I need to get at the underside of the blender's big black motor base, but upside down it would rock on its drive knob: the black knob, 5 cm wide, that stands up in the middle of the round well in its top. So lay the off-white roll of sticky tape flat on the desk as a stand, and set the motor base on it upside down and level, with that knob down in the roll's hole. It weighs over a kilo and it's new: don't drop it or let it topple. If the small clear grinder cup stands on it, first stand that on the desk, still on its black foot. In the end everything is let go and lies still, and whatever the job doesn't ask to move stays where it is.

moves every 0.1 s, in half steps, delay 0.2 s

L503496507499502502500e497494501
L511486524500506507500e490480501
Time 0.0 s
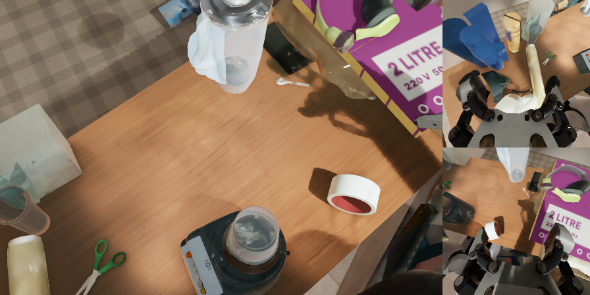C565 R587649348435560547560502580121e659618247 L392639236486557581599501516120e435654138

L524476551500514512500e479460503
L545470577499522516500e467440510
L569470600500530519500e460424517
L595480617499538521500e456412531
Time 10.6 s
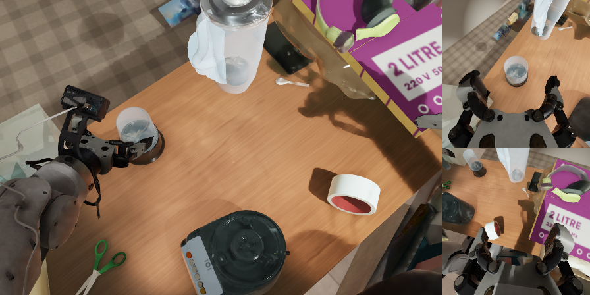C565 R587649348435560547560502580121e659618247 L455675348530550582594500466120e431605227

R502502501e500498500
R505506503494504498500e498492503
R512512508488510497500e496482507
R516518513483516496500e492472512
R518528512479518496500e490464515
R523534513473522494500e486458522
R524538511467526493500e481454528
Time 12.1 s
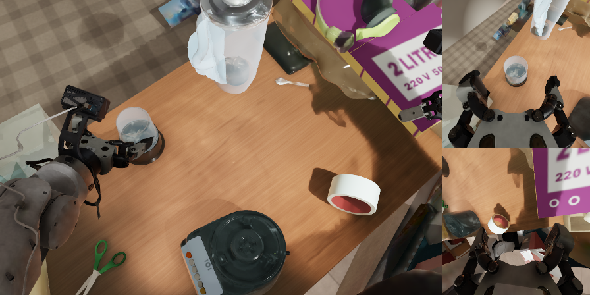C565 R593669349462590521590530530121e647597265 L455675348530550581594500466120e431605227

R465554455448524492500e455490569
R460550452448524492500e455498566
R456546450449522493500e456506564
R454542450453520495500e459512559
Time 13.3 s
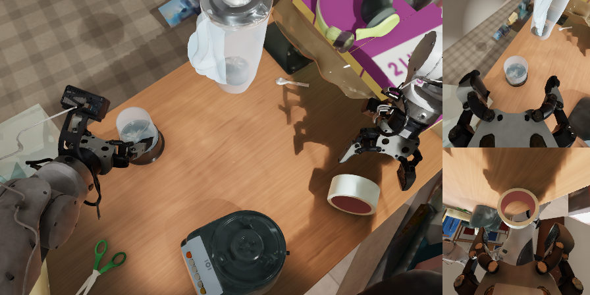C565 R572689324466582454592519466121e627599295 L455675348530550581594500466120e431605227

hold
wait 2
R495528492500498500500
R490556486
R490558482
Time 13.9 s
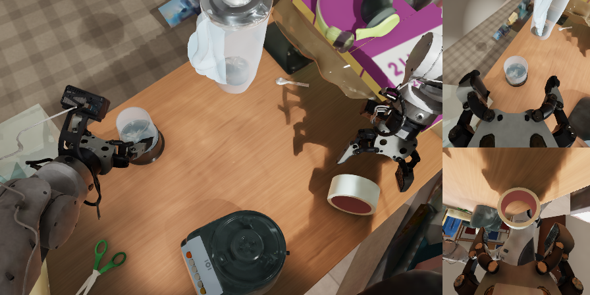C565 R571690324466582453592519465121e627600296 L455675348530550581594500466120e431605227

R489550483499498502500
R487546487
R490530489499498502460
R497512493498498499460
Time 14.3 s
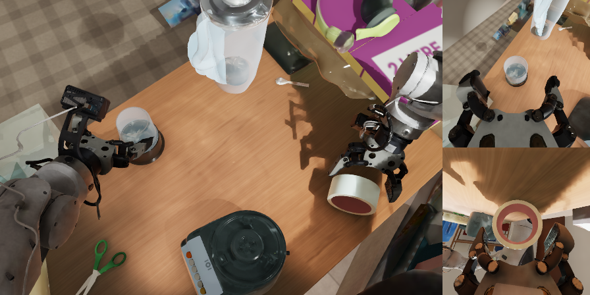C565 R569700322466582453592519467121e626604298 L455675348530550581594500466120e431605227

R498502499500500500460
R500502500500500500460
R500502500500500500460
R500502500500500500460
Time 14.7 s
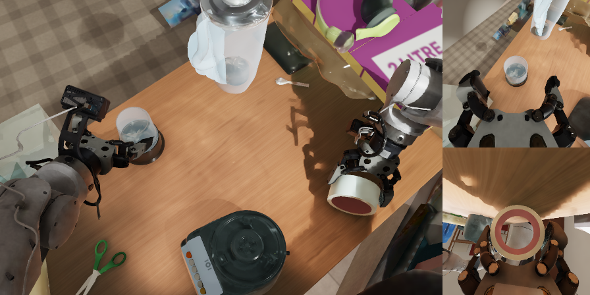C565 R568703321467581452593519467104e626605300 L455675348530550581594500466120e431605227

R510472507
R517444514
R519428522
R519426522
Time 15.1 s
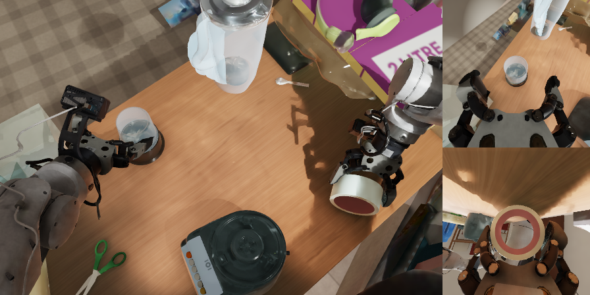C565 R569700321467581451593518467104e626604299 L455675348530550581594500466120e431605227

R512454515
R502482508
hold
hold
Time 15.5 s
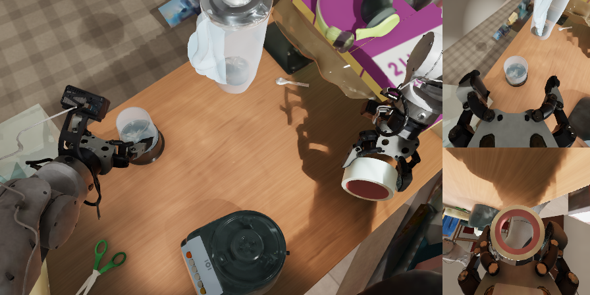C565 R572689324466581452592519467104e627599295 L455675348530550581594500466120e431605227

hold
R500496500510488507490
R497496501522478514490
R492494502524474518490
R488494500524474518490
R486496500524474518490
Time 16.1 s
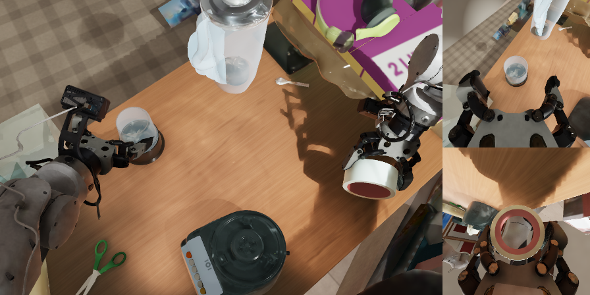C565 R572689324466584457594527479104e629599293 L455675348530550581594500466120e431605227

R482496498524474518490e516496482
R481496500525474516490e514496483
R482496498525472516490
R477496499524472518490
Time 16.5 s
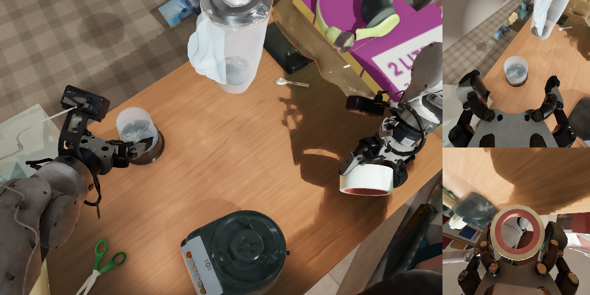C565 R569689324463586465592540503104e633600290 L455675348530550581594500466120e431605227

R475498498524474518490
R472498499524474518490
R471498497524474518490
R469500496524474518490
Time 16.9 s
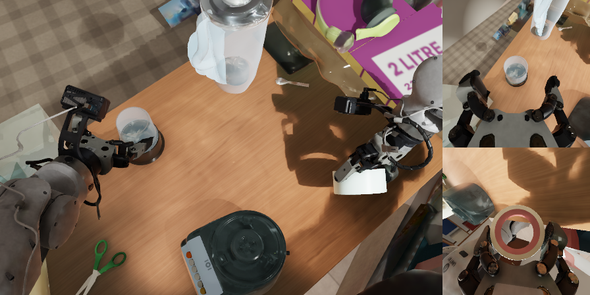C565 R565689324459587473583548528104e637601288 L455675348530550581594500466120e431605227

R469500496524474518490
R467500495524474518490
R466500497524474518490
R466502497524472518490
